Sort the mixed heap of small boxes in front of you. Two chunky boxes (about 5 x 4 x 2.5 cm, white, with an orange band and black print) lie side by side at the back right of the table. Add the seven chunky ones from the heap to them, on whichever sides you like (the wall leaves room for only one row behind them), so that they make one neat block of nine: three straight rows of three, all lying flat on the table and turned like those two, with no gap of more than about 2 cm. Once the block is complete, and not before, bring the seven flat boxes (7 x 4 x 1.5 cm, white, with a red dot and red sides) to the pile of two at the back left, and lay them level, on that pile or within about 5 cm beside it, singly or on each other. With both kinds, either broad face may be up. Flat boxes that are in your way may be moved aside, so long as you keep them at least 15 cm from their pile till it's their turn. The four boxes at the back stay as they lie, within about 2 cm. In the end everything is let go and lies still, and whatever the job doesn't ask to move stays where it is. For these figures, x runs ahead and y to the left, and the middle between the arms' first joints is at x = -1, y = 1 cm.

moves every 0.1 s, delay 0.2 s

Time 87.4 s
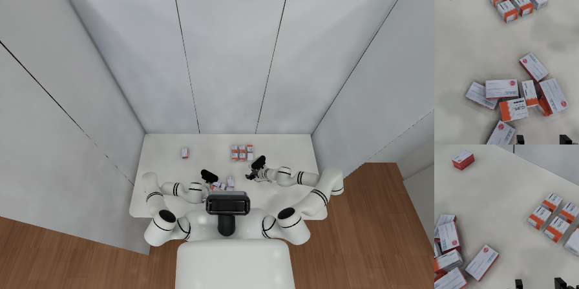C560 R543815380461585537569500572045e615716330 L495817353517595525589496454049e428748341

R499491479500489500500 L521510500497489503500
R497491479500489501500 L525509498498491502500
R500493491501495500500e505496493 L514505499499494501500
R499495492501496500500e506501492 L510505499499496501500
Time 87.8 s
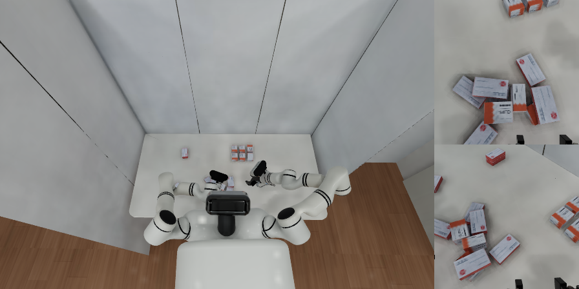C560 R542813373456584531559501581045e617710328 L503821353511596524594497465049e441751343

R500497489500495500500 L509506501499494502500e516494506
R500497489500495500500 L511505499499495501500e517491507
R499496493500496500500 L510504499499497501500
R499497494500497500500 L507504499499497501500
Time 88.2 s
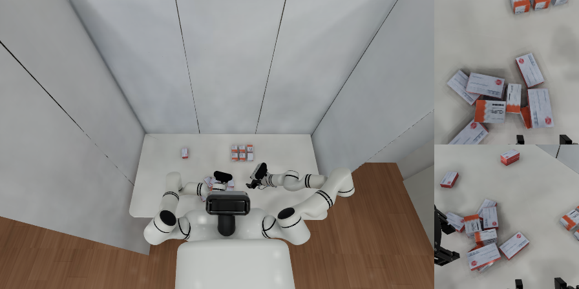C560 R542811369454584529553500585045e618708326 L507823353508597524596498472049e448751343

R499497495500497500500e504503494 L507504499499497501500
R499497495500497500500e505504493 L506504499e508491506
R500499493499499501500 L506503499499498500500e508488508
R499499494500498501500 L505502500499498501500
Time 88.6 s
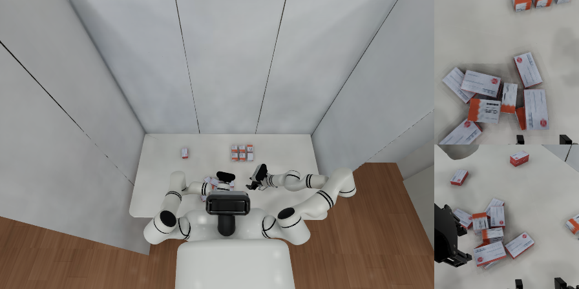C560 R541810366453584527549500587045e618707325 L510824352506597522597499477049e453749344

R500499496 L503502500
R500499498 L502501499
Le501495503
Le501495503
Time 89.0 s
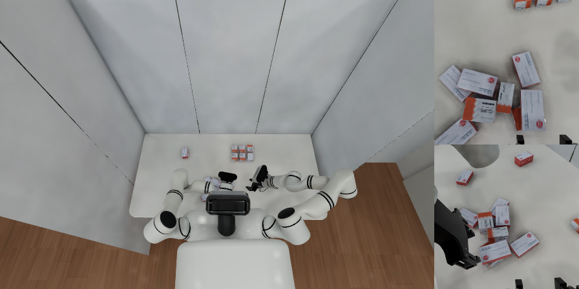C560 R541810365452584526548500588045e619707324 L511825353505597522598500478049e455747345

hold
hold
hold
L501510508
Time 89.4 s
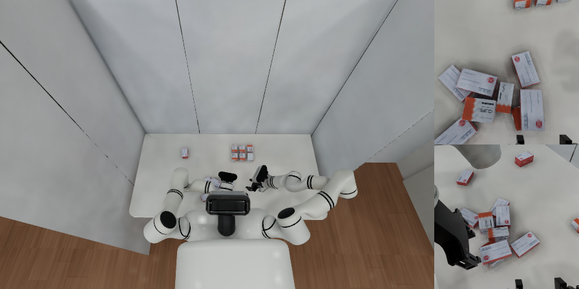C560 R541810365452584526548500588045e619707324 L511825353505597522598500478049e455746346

L503520516
L504524517
L504523514
L503519509e503496503
L502517506e504494504
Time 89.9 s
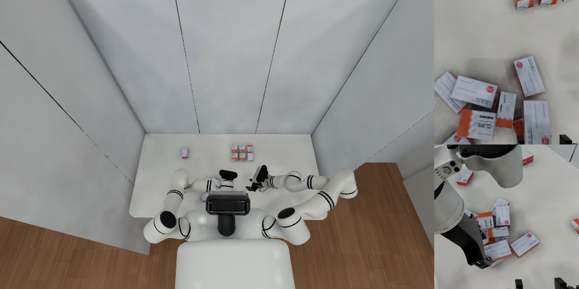C560 R541810365452584526548500588045e619707324 L512834359505597522598500478049e456747345

L502511505
L501507504
L502503500500500499472
L501501500500500500472
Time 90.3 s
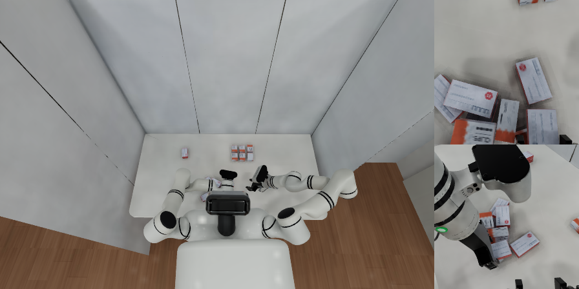C560 R541810365452584526548500588045e619707324 L512839361505597522598500479049e457746345

L501500500500500500481e501496503
L501500500500500500492
L501499500500500499492
L501499500500500499492
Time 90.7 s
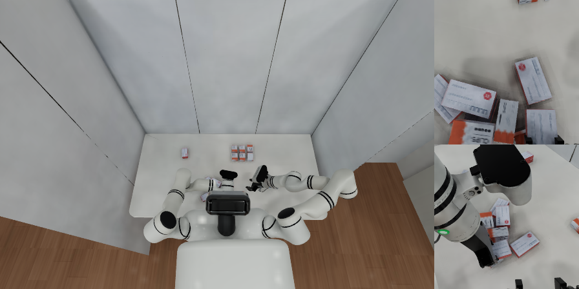C560 R541810365452584526548500588045e619707324 L512839361505597522598500479030e457746346

L500495500
L500490500
L500483501
L499479501e501483510
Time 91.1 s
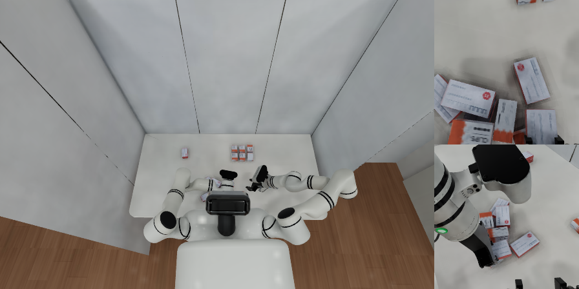C560 R541810365452584526548500588045e619707324 L513837361506597522598499478030e456745347

L499486501e502486508
L499495501
hold
hold
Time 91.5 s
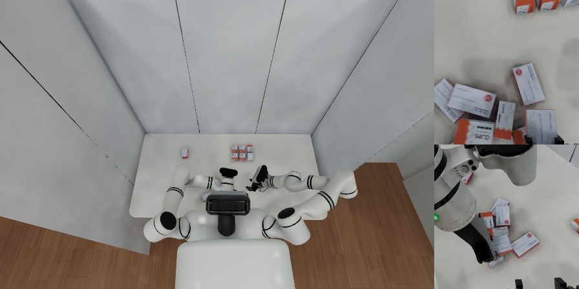C560 R541810365452584526548500588045e619707324 L513832361506597522598499479030e456741349

hold
L494496513
L489491526
L488489532501500500490
L490491530
L489493532501500499490
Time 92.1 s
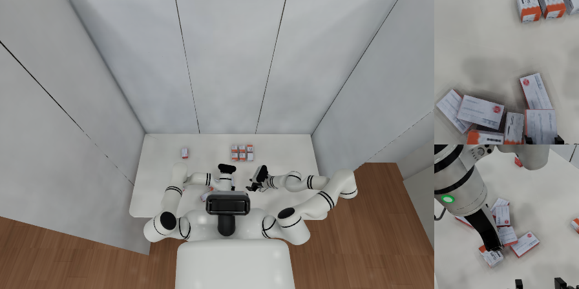C560 R541810365452584526548500588045e619707324 L509829369505597522597500478030e453738350

L489493531
L489499530501500500490
L488503532
L489504530501501499490
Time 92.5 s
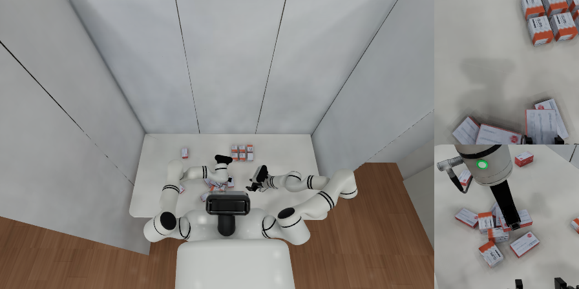C560 R541810365452584526548500588045e619707324 L505828381505597523597500476030e450735352

L490510528
L490517527
L492518523501500499490
L496518517
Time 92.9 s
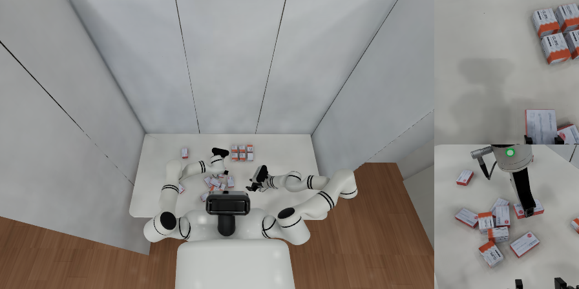C560 R541810365452584526548500588045e619707324 L500832394506597524597501475030e450736352

L497519512
L497517508
L500513506
L500510506
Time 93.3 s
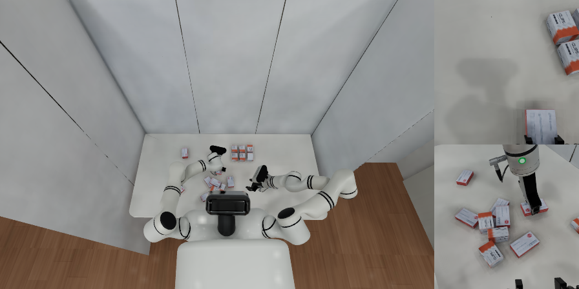C560 R541810365452584526548500588045e619707324 L498839400506597525597500474030e453739350

L501506504
L502505501
L502506500
L502506500
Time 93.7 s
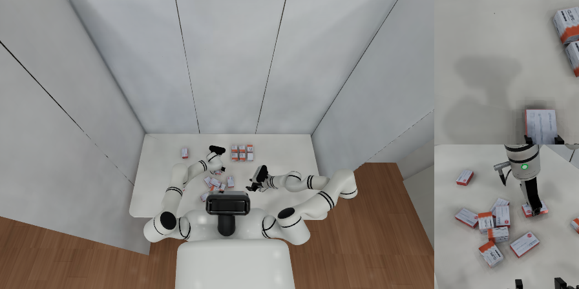C560 R541810365452584526548500588045e619707324 L498842402506597525597500475030e455741349

L502504499
L502504499
L501506500
L501506500
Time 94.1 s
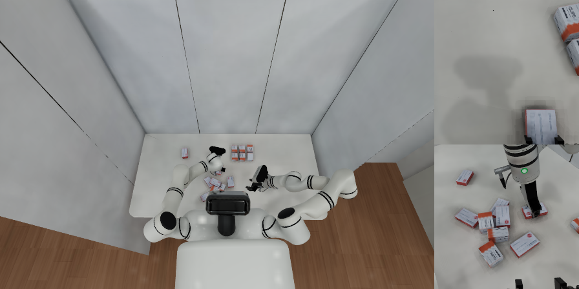C560 R541810365452584526548500588045e619707324 L498844402507597525597500475030e456742348

L502504499
L502501500
hold
hold
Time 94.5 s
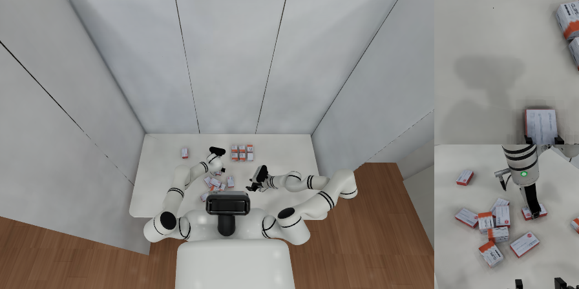C560 R541810365452584526548500588045e619707324 L498845402506597525597500475030e457742348

hold
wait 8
L501501499500501500521
L501501499500501500521
L501500499500500500516
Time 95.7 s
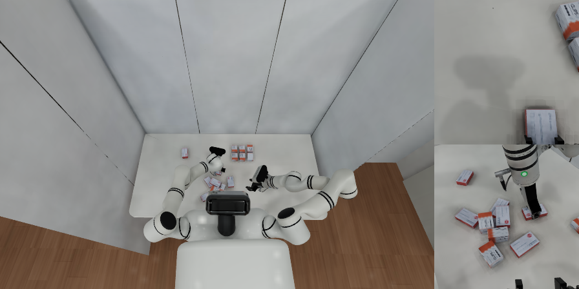C560 R541810365452584526548500588045e619707324 L498845402507597525597500474034e457742348

hold
hold
L498500500
L498500501
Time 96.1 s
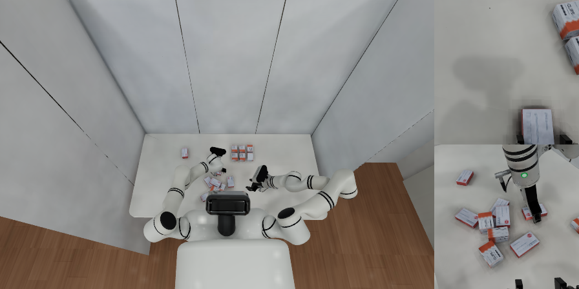C560 R541810365452584526548500588045e619707324 L499845402507597525597500474050e457743348

hold
hold
L500493500
L500486500
L496486499501503500500
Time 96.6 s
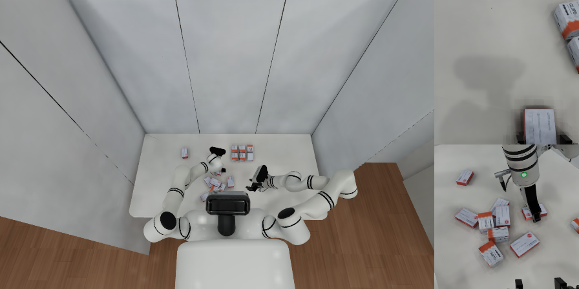C560 R541810365452584526548500588045e619707324 L499844402507597525597500474050e456742348

L492490496501505499500
L485487490502508499500
L480482487503511498500
Re503506496 L475482484503514497500
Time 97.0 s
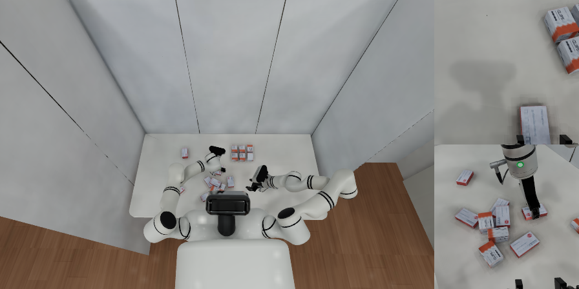C560 R541810365452584526548500588045e619707324 L496837398512596526593498465050e443739349

Re503506496 L471485482504515497500
R500501498 L479491487503511498500
L479491486502509498500
L478487482502510497500
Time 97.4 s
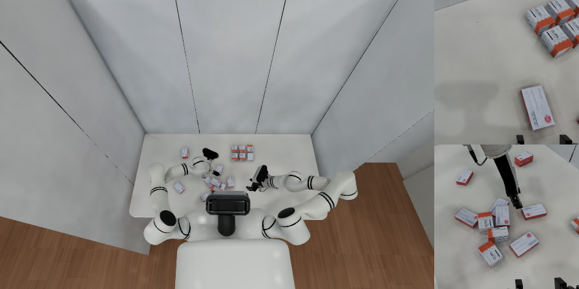C560 R541810365452584526548500588045e620708323 L488832393519594527586497449050e426736347

L472488478502510498500
L482492487501506499500
L483492486501507498500
L480488482502510497500
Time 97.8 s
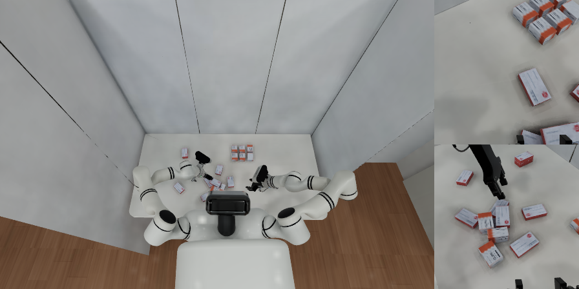C560 R541810365452584526548500588045e620708323 L479828386525593526578496438050e411732342

L471488478502510497500
L482492487502505498500
R493509498500494500514 L483492487501505498500
R487518497500488500514 L481488482502511497500
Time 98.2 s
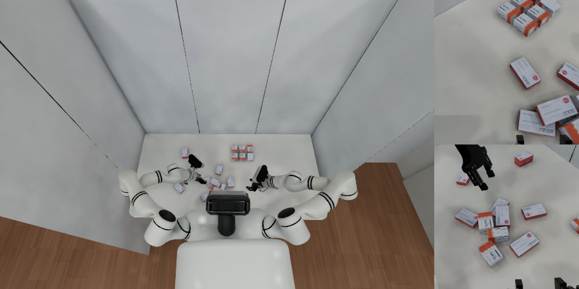C560 R541810365452584526548500588045e619709324 L471824379532591525569496428050e401725334

R483519497500487501510e491521512 L473488479502511497500
R483516498500488502500e495526506 L474488479502510497500
R486518494498490502500 L474487479502509497500
R488518495498490501500 L473487478502509497500
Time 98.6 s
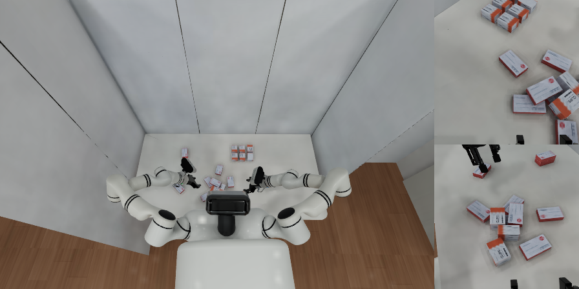C560 R536817364448583518529498596057e616714328 L462819371540589522554497416050e393718326

R491511498499494501500 L482492487501505498500
R491512497499493501500 L482493486500505498500
R490515497500489501500 L479491482502510497500
R489516496498490501500 L476492479500507497500
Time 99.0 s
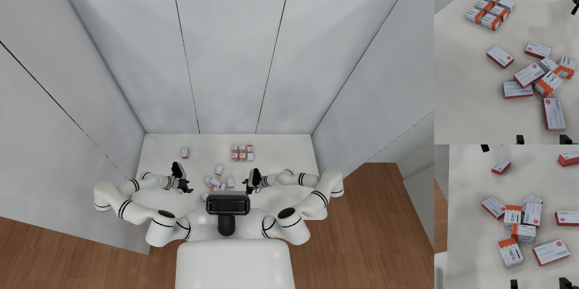C560 R532823363445583510516498599057e614723330 L454814365545587519541499409050e387713315

R492511496498493501500 L484495485500504498500
R492510497499494501500 L487496489500504498500
R492511498500494501500 L488497490501505498500
R493511498500495501500 L488497491500504499500
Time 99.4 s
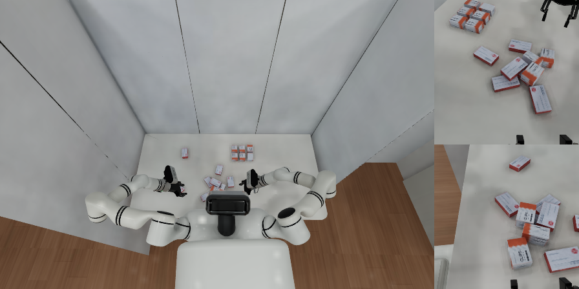C560 R529828362443582502503500600057e611730332 L447812358550585515531499405050e384712306

R494509498499496500500 L491497492500503499500
R496507498499496500500 L493497495501503499500
R495505500500497500500 L494499495
R497504500500498500500 L495499496500502499500
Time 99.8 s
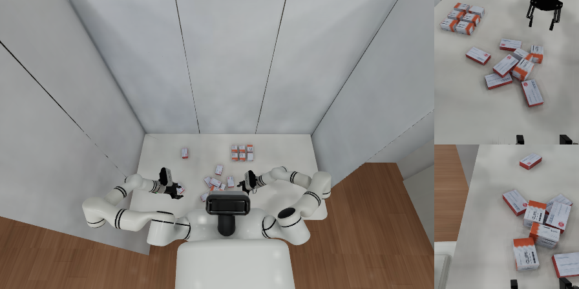C560 R527832361443582498496500600057e608734333 L443811355552585513525499403050e383713302

R497504500500497500500 L495498496
R498505500 L496498497501502499500
R496504500500498501500 L496498496
R498503500 L497499498500501499500
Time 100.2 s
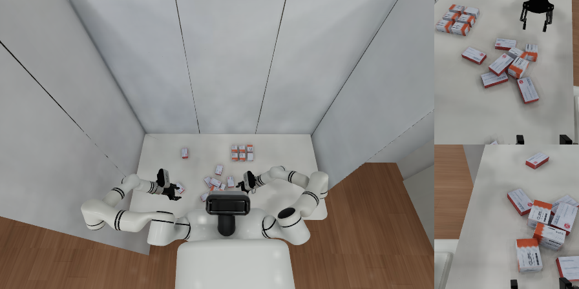C560 R525834361443582496492500600057e606736333 L441810353553584512521500402050e383713300

hold
hold
hold
hold
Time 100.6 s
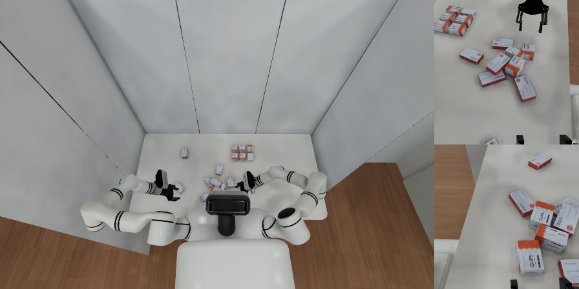C560 R525834361442581495491500600057e605737334 L440810353553584511520500402050e383713300

hold
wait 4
R488505499
R476511497
R471513496
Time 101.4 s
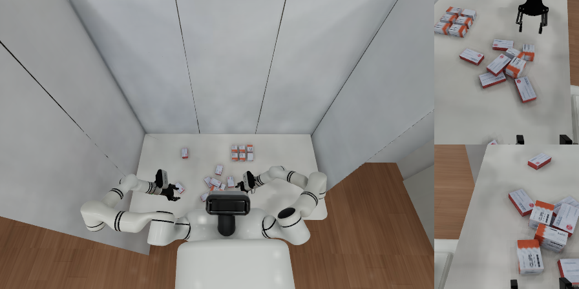C560 R524835361442582495493500600057e603738334 L440810353554584511520500402050e383713300

R474513497
R481514498
R486513498
R492510499
